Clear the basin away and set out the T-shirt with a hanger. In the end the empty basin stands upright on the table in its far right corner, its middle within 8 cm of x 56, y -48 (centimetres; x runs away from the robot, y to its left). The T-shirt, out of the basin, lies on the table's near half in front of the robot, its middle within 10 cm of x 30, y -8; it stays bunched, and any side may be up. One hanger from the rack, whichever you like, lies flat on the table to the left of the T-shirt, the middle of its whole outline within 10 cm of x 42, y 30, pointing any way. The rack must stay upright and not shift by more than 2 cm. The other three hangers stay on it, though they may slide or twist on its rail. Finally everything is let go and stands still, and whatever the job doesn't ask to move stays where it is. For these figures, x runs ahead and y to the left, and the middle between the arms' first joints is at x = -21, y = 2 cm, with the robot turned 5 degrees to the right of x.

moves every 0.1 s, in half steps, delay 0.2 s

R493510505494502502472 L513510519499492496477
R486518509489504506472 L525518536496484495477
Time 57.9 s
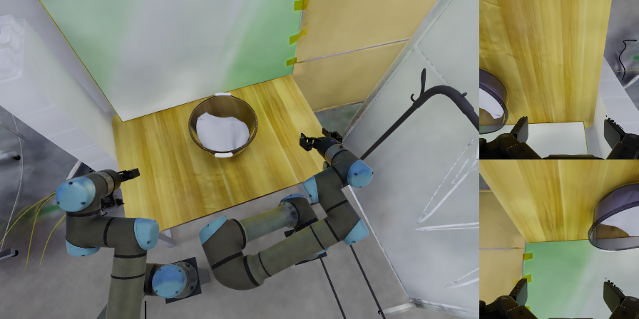C565 R576709377479554582403498476087 L399705329488585550404502473088

R473538520479510512473 L550536569492470490478
R467548527473512514488 L563546588492464488493
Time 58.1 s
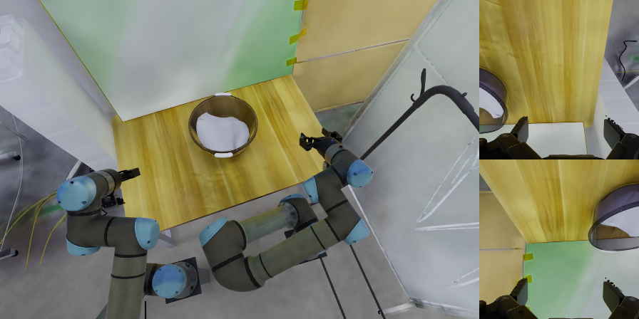C565 R575710378480556580403497478072 L401707332487586549405504469072

R456560532467516516500 L578554608490456484500
R456560532465516516500 L582554611490454484500
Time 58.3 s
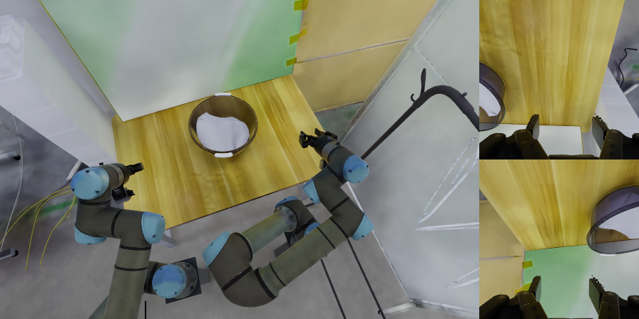C565 R573714380480561576402491482059 L406711340485588545409506458065

R454562533464516517500 L583556615488452483500
R456558532465514516500 L582558611488452485500
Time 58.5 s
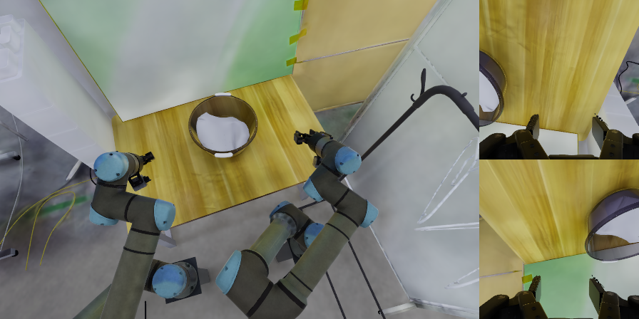C565 R568720383481568570402484488059 L413716350483590540417509446065

R456560532465516516500 L582558613488452485500
R456560532465516516500 L584558612490452484500
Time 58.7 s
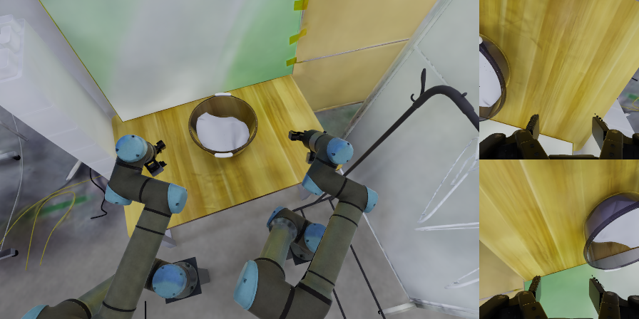C565 R565725386480575563403478495059 L421721360483592534426511433065

R457558534465516515500 L582558613490452482500
R454558533465514516500 L584558612490452482500
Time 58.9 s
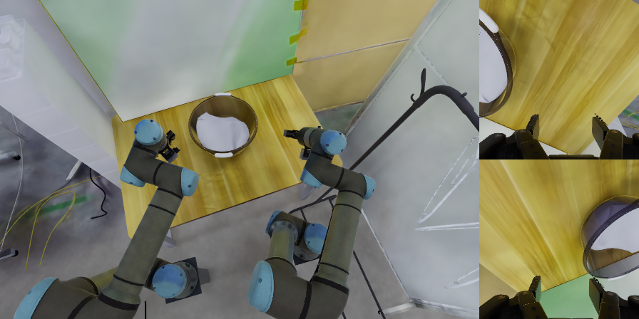C565 R561731389479581555404473503059 L428726370482594528438511422065

R454558533465516516500 L584558612488452483500
R454560533465516516500 L584558612488452485500
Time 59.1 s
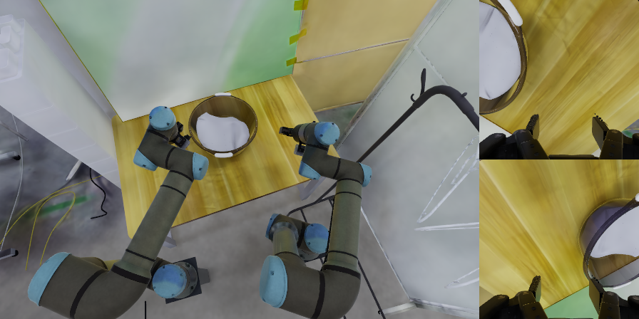C565 R556736392477585547405469510059 L436732380484596522451512413065

R456558532465516515500 L584558612490452484500
R456558532465516516500 L584558612490452484500
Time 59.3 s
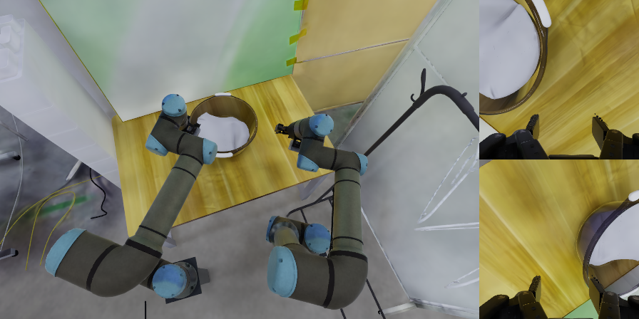C565 R552742395475589539408466519059 L443737391485598516466511407065

R458554530467516516500 L584558612490452482500
R458552530469514515500 L585560614488452483500
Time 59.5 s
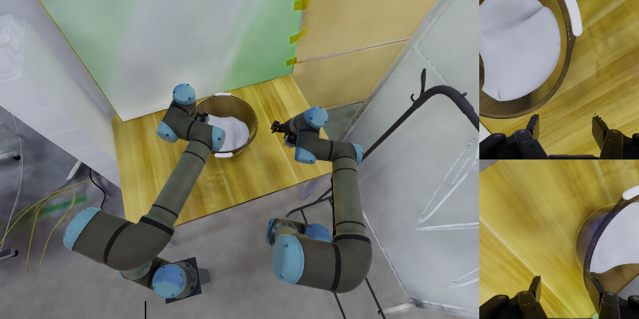C565 R549747398472591530411464527059 L451742401488599512481509402065

R467540522476510511500 L580556607490454484500
R476530517482506509500 L575554603490456484500
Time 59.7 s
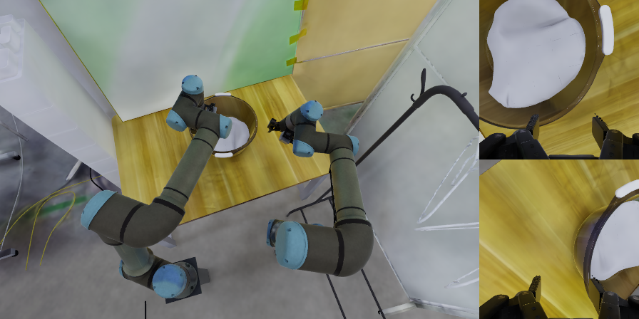C565 R545752400469592523414463535059 L459747411492599507496506400065

R487514507491504505500 L556540576492468488500
R495504504 L541530557493476492500
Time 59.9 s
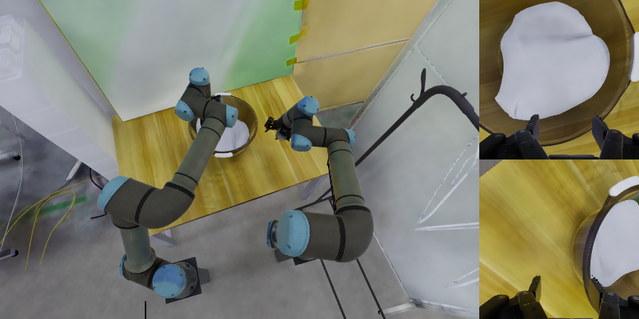C565 R542755402467593518416463540059 L466752420496600503510503401065

L518516526497488497500
L507508513
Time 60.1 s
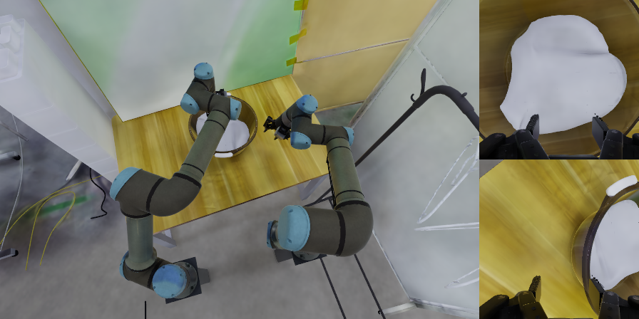C565 R542756402466593516417462541059 L470755426499600500518500402065

hold
hold
